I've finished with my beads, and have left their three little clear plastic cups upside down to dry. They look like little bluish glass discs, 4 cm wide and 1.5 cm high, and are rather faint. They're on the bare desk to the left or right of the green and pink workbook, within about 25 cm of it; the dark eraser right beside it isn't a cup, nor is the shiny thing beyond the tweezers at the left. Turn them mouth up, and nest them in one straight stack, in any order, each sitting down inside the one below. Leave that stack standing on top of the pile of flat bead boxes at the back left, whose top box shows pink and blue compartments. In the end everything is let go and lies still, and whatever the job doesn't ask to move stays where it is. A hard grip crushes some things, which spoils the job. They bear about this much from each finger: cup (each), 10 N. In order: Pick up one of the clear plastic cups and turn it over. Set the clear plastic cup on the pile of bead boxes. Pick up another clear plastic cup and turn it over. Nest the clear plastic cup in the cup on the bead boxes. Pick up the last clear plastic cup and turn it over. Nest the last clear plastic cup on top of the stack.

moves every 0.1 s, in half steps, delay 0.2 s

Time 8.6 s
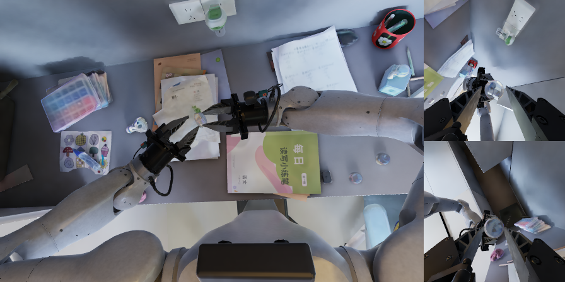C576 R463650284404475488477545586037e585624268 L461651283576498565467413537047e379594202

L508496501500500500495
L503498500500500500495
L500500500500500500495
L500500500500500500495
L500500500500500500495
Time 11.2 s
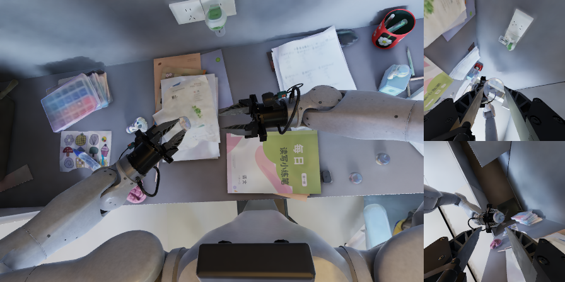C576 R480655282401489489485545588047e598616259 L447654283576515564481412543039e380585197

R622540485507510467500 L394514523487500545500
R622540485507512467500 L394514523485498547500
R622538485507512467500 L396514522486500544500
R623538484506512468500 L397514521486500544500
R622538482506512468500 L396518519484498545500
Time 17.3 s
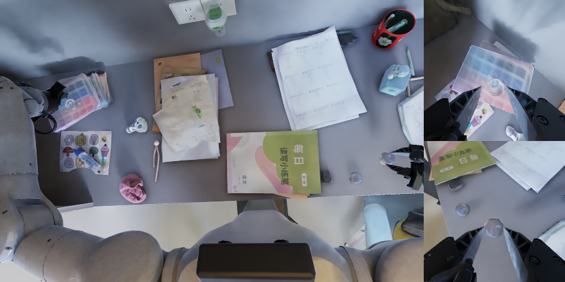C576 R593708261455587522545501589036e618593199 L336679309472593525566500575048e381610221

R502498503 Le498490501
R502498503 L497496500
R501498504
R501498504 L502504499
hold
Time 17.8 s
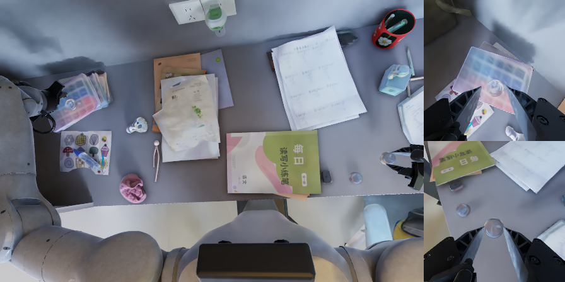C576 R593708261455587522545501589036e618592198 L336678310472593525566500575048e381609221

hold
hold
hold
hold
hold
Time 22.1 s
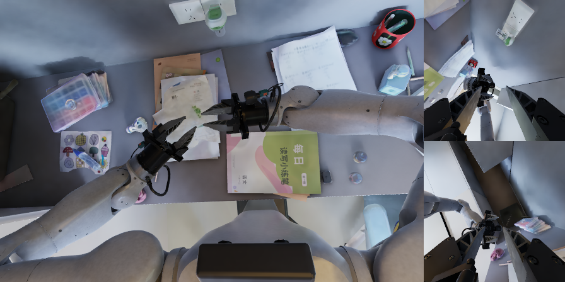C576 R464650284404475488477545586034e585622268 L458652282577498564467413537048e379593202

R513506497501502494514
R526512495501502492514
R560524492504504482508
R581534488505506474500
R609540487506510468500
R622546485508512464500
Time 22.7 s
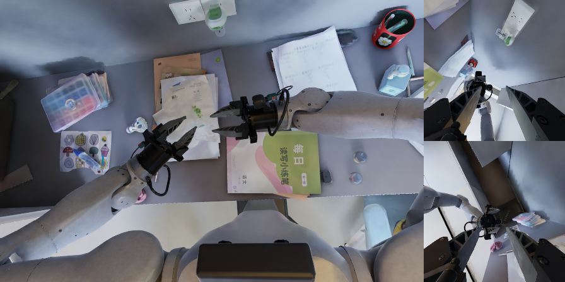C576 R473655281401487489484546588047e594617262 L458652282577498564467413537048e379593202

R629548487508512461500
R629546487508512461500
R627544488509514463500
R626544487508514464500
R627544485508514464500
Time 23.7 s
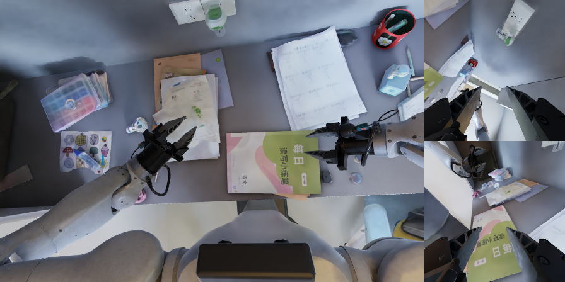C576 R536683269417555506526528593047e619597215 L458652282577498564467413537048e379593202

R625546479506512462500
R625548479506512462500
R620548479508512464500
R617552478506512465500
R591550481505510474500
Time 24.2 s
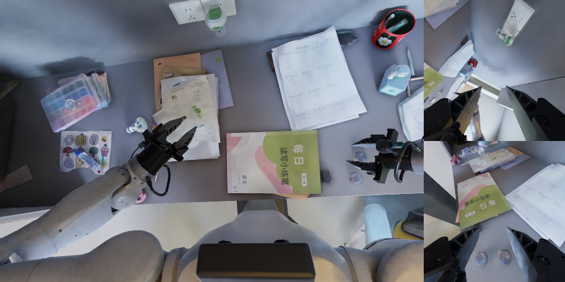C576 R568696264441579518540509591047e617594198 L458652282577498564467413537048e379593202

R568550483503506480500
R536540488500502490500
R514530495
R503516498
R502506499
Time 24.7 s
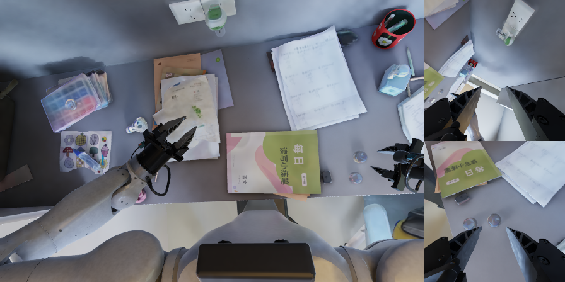C576 R583707261455586522545500590047e617592195 L458652282577498564467413537048e379593202

hold
hold
R495504504
R490508507
R482518509
R477526513
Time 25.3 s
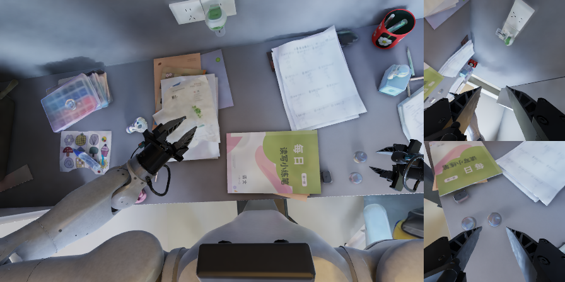C576 R582708261455586522545500590047e617593198 L458652282577498564467413537048e379593202

R479526509
R485526507
R491524504
R494520502
R498514501
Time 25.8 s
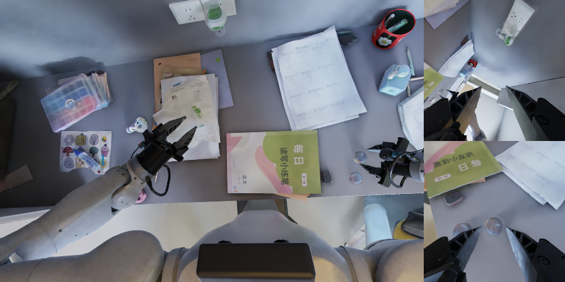C576 R578715263455586522545500589047e619595205 L458652282577498564467413537048e379593202

R498510501
R500504500499500498495
R499502498499500498495
R499500498500500500495
R500500500500500500495
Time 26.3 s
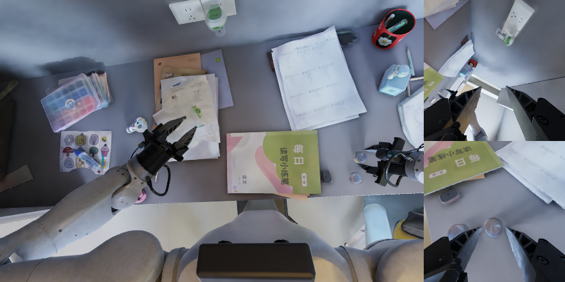C576 R577717263455587522545501590043e619596208 L458652282577498564467413537048e379593202

R500500500500500500495
R500500500500500500495
R500500500500500500495
hold
hold
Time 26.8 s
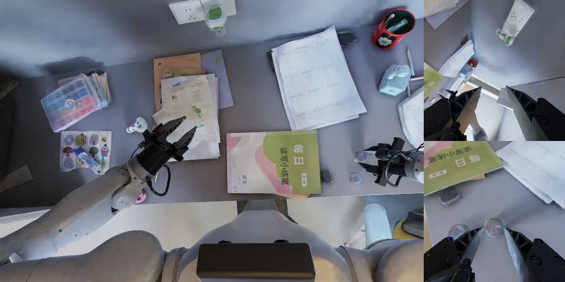C576 R577717263455587522545501590037e619596208 L458652282577498564467413537048e379593202

hold
R500494500500500500508
R500490500
R501480502
R501472502
R501466504
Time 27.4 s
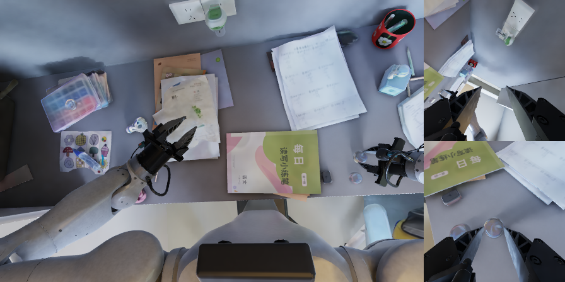C576 R577715263455587521544501590037e619596206 L458652282577498564467413537048e379593202

R501466504
R501474504
R502484503
R501492502
R501496502
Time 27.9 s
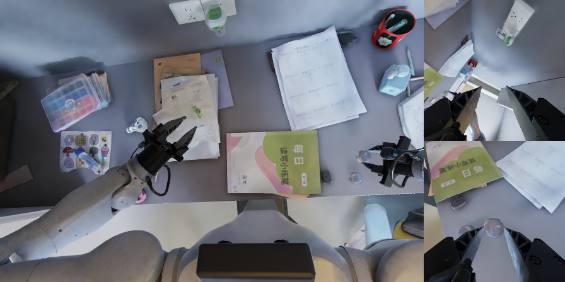C576 R577708263455587521544501590037e618594200 L458652282577498564467413537048e379593202

hold
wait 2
R486492505501500504500
R473486508499498508500
R444470513497496520500
R423458518496494528500
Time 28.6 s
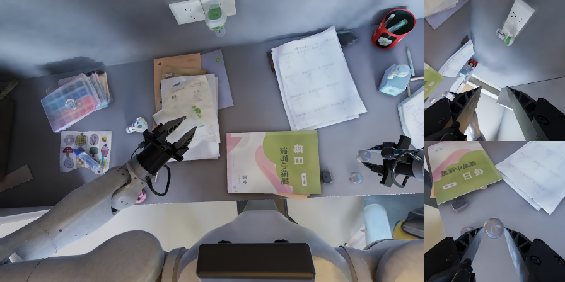C576 R575707263453586521544503590037e618594201 L458652282577498564467413537048e379593202

R403448524496492534500
R389442527495490536500
R382440527495488539500
R384440526494488538500
R386442522494488538500
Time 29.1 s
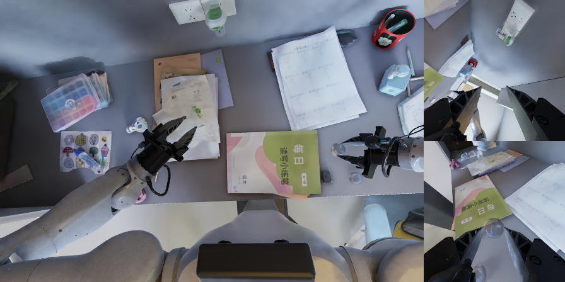C576 R550693269427567514536520591037e619597210 L458652282577498564467413537048e379593202

R383442522493488540500
R385444520492488539500
R383444519492488536500
R384444516492488536500
R384444516492488539500
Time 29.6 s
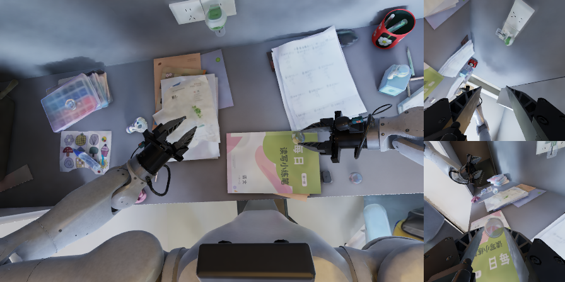C576 R520677276407537504518536591037e616601231 L458652282577498564467413537048e379593202

R384446516492486539500
R381446516494486538500
R381444516494488538500
R380444514492488539500
R385450510492488536500
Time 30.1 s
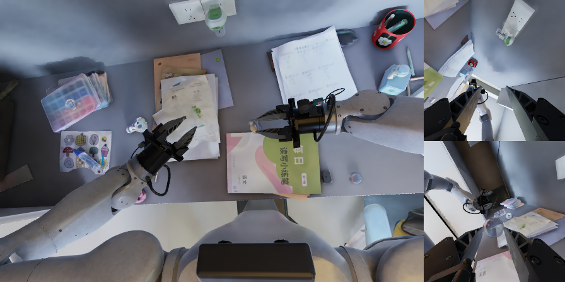C576 R491660282400502495496544590037e604608254 L458652282577498564467413537048e379593202

R389456507493490533500
R407472501495492524500
R424484493498494517500
R451494492499498508500
R471502489
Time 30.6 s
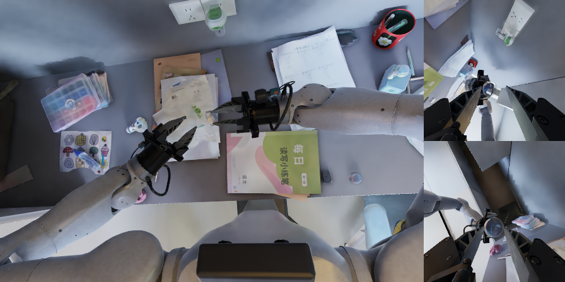C576 R467650285404476489479545587037e588619268 L458652282577498564467413537048e379593202

R488502497
R496502498
hold
hold
L503500500
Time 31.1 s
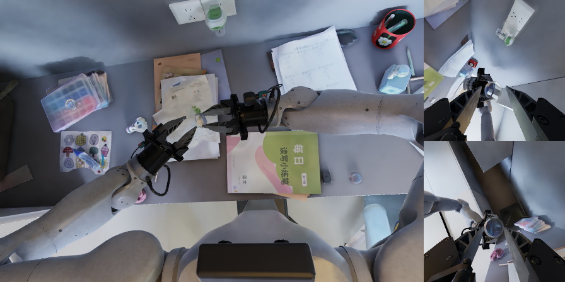C576 R463650284404475488478545586037e584621269 L458652282577498564467413537048e379593202

L506498501
L514496502
L520496503
L520494503
L520492503
L516494501
L511496501
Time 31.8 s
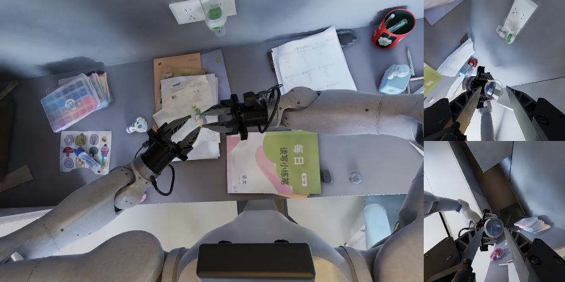C576 R463650284404475488478545586037e584621269 L462651283577498564467413537048e379594202

L506498501500500500495
L501498502500500500495
L498500501500498500495
L498500501500498500495
L500500500500500500495
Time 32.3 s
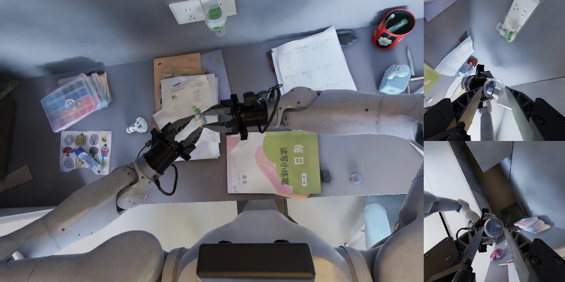C576 R463650284404475488478545586037e584621269 L463650283576498564467413537042e379595203

L500500500500500500495
hold
hold
hold
hold
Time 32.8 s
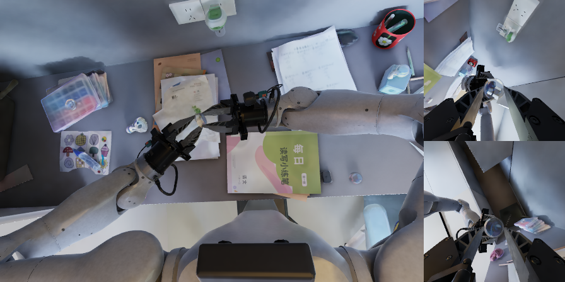C576 R463650284404475488478545587037e584622269 L463650283576498565467413537038e379595203

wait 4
R500500500498498501514
R500500500498498501511
R498498501501500502505
R498496501
hold
hold
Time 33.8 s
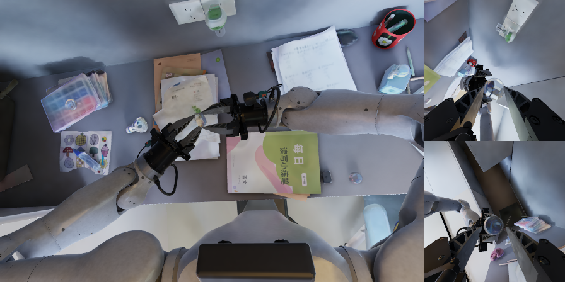C576 R463651284404475488477545586048e584621269 L463650283576498565466413537038e379594202

R507498502 L492502496
R515496503 L482504493
R538506501501502492500 L457512493498500507500
R558512493502504486500 L438518495494500515500
R585528486505508476500 L417524503491498527500
R600540476506508468500 L403524511488498534500
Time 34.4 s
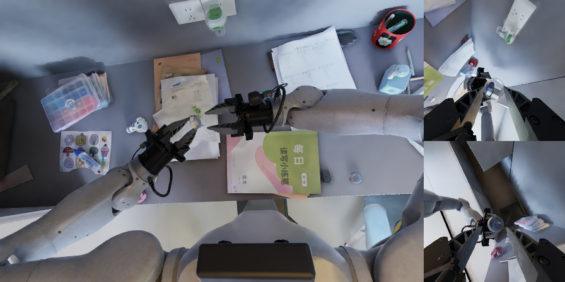C576 R469651283403479488480545587048e590618265 L456652281577502564470413539038e380590199

R611544470506510465500 L393522519488498540500
R614546468508512464500 L391520523487498545500
R617548466506512462500 L393518524487500545500
R616546467508512464500 L394516523486500544500
R614544468508512464500 L393518524486498544500
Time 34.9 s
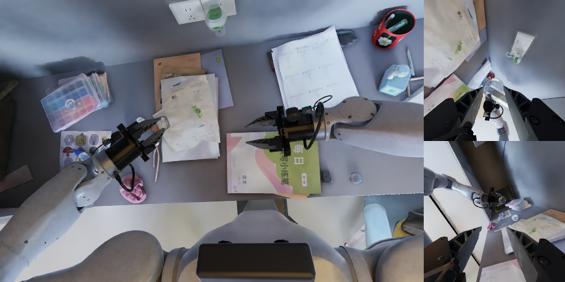C576 R496664273401512493499543590048e608606247 L431659285569539561503414551038e382580192

R614546468506514465500 L394518523487498545500
R614544468508514464500 L396520522486500544500
R614546465508514464500 L394518523486500544500
R613544466506514465500 L397520523486500544500
R613546464506514465500 L397520523486500544500
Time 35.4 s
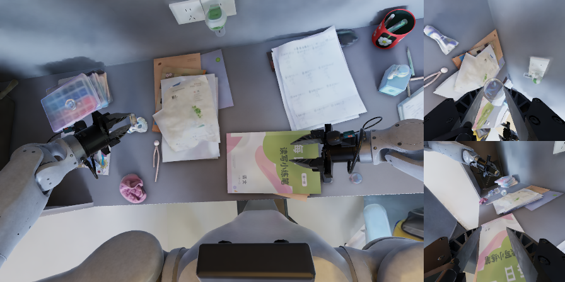C576 R525678263411545503519532593048e618598217 L403665290546572552535431563038e383577192

R612546462508512464500 L398520525484500542500
R612548459506512462500 L398520525486500541500
R611546458506512462500 L401522525486500541500
R613548456508514464500 L401522523484498542500
R607550458504512466500 L404520526486500541500
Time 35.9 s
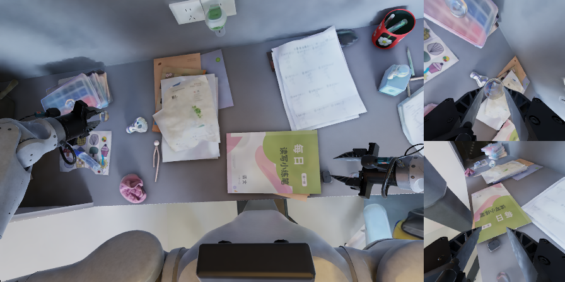C576 R554691253432572514535516592048e616592192 L376671295512591539558461572038e381584198

R601554458503510468500 L404522526486500541500
R576552467503508475500 L416522522487500535500
R555550473502508483500 L430518521489500531500
R528538484501504492500 L452510516493500520500
R511528491 L474508512496500511500
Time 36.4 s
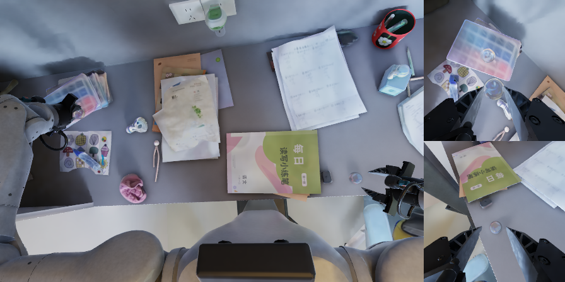C576 R576704245454586523545500589048e612588183 L351677299477594526566496575038e379595207

R502514499 L484504505499500506500
R500504500 L498502504
hold
L496500498
L496500498
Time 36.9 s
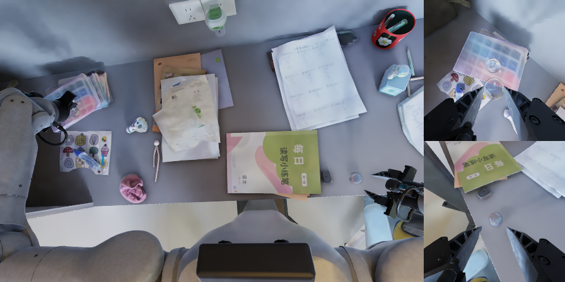C576 R578707243455587522545500589048e613589184 L348678301473593525567499574038e379599210

hold
hold
hold
L494500505
L487502510
L477504525
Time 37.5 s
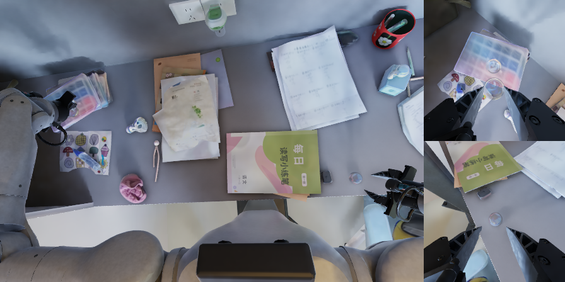C576 R578707244455587523545500589048e613589184 L346678301472593525567500574038e379600211

L466504534
R495506504 L466506538
R492510506 L468506537
R483518511 L481510527
R478526514 L492512519
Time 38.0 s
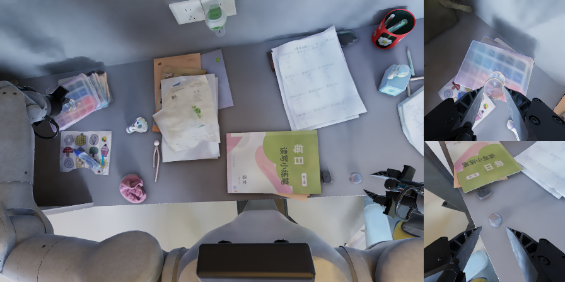C576 R577708244455586523545500589048e613590186 L338679307472593524567501574038e380606217

R481526512 L499514508
R489524509 L504516505
R494522505 L502518503
R497522502 L503520500
R498516501 L503514500
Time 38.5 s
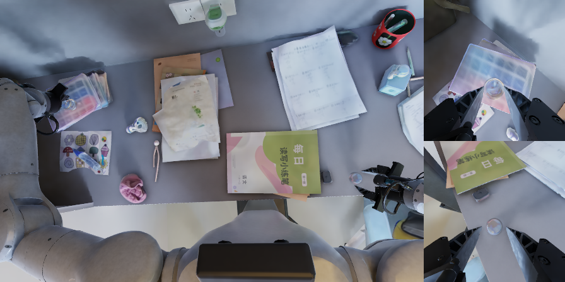C576 R573714247455586523545500589048e616593192 L336682309472593525567500574038e381610221

R498510501 L503510500
R498504501500500500495 L501506502500500500510e500492503
R500502500500500500495 L501504502500500500510e500490503
R501500502500500500495 L498496501501498502506
R501500502500500500495
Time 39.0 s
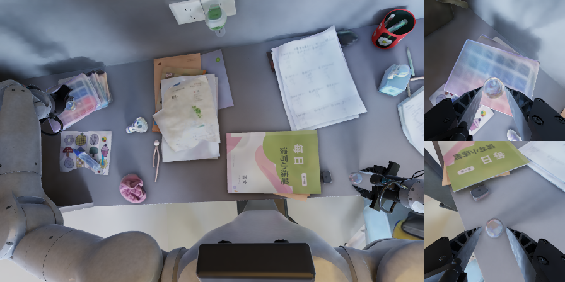C576 R573717247455587522545500589044e617594195 L337685309472593525567500574047e382610222

R501500502500500500495
R501500502500500500495
R501500502500500500495
R500500500500500500495
hold
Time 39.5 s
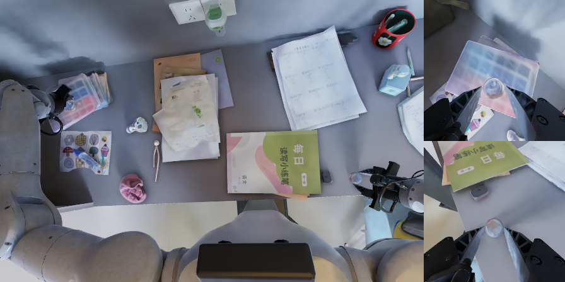C576 R573717247455587522545500589036e617594195 L337685309472593525566500575047e381609221

hold
hold
R500496500500500500508 L500492500
R500490500 L500484500
R502480499 L498472501
R500472497 L498466501
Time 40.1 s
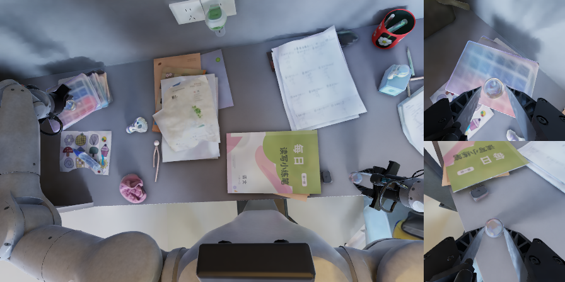C576 R573716247455586522545500589036e616594194 L337683309472593525566500575047e381608221

R502470499 L500470503
R503470498 L501476502
R503478498 L501488502
R502486496 L500496500
R500494497
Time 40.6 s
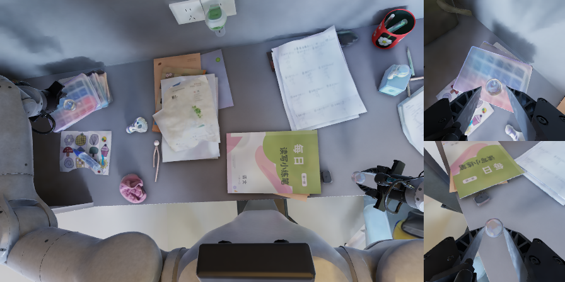C576 R573709247455586523545500589036e615591188 L337677309472593525566500575047e381607220

hold
hold
hold
R488494501498500504500
R476488505498498507500
R451474518497496515500 L513498497501500494500
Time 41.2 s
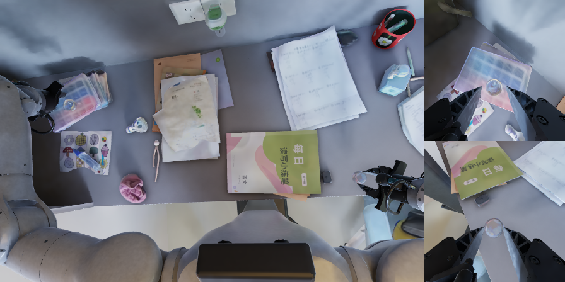C576 R572708247454586522545501589036e614591188 L337677309472593525566500575047e381606220

R429464526495494524500 L525496493503500488500
R410454534496492531500 L548490484507500480500
R398448538497490535500 L570486476512500470500
R392446540497490535500 L587480469515500463500
R392448537494490535500 L596480461514500459500
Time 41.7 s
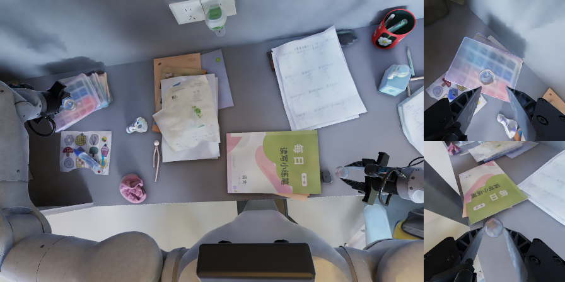C576 R553698253435574516539515591036e616594195 L348675308488594532565483574047e380601214

R391446536495488536500 L601482458514502456500
R393448534495488536500 L601484458514500456500
R394450533494488535500 L600484456513500457500
R394450533493488533500 L603484457514500456500
R393450532493488533500 L604484458514500456500
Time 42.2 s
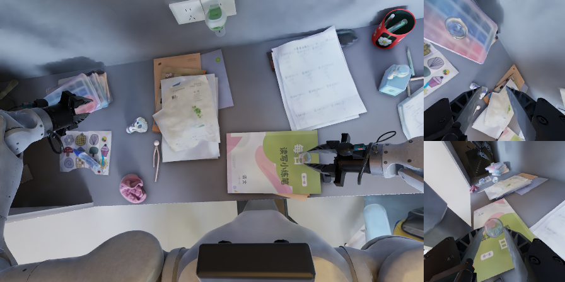C576 R525683263413548507525532591036e618599217 L377669300527584547550446568047e380587200

R393452529496488534500 L606486457513500455500
R392452527496488534500 L608484460515500453500
R392452527494488535500 L608484460515500453500
R391452526494486535500 L609482462515502453500
R391454526493486533500 L609482462515502453500
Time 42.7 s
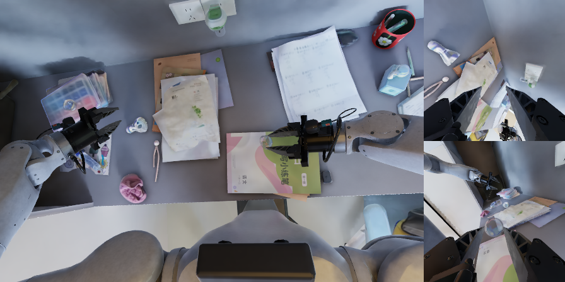C576 R498668273401517499506542591036e610604246 L405663291558556559520420557047e382580194

R389452527494488535500 L610482463516500455500
R389450527494490535500 L613482464516500452500
R400456521494490532500 L613482466515502453500
R413462518495490529500 L610482469514502456500
R437476513495494519500 L601482481512502466500
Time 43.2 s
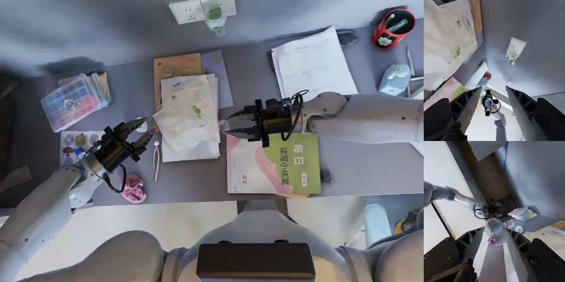C576 R472654282402485491485545588036e593614265 L434656282574517565483411542047e381584195

R458486507499496511500 L594488491506502475500
R481494502 L575486503505502486500
R493498500 L562490508501502494500
L539492511
L526492508
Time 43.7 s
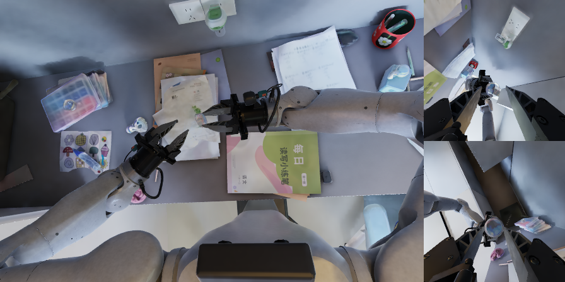C576 R463650284404475488477545586036e583620271 L454653281576498565467413537047e379592200

L512496506
L507498502
hold
hold
L504498502
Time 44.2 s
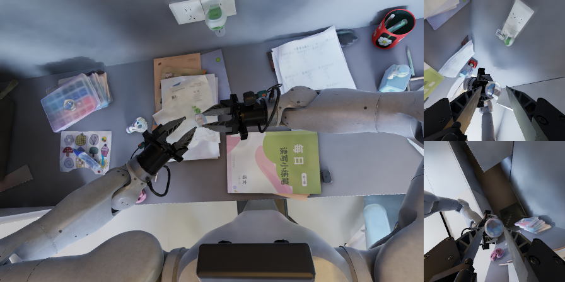C576 R463650284404475488477545586036e583620271 L457652282576498565466413537047e379593201

L507498502
L514496502
L520494503
L522494503
L521494504
L514494502
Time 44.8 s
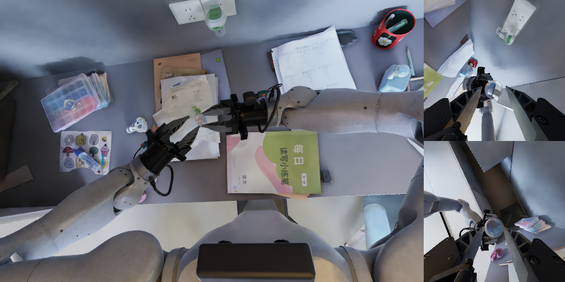C576 R463650284404475488477545586036e583620271 L461651283576498565467413536047e379594202

L511496501
L506498501500500500495
L503498500500500500495
L500500500500500500495
L500500500500500500495
